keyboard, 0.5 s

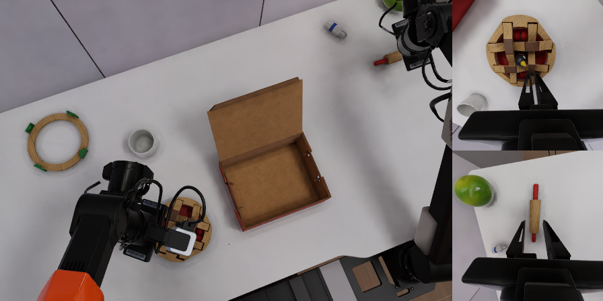R 414 790 450, 28 90 33, 32 23 -92, 34. L -130 786 33, 23 97 -7, -30 0 -96, 7. Camera 843, 0 97 26, 100 0 0

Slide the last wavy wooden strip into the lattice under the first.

L> d53 r2 s25 x7
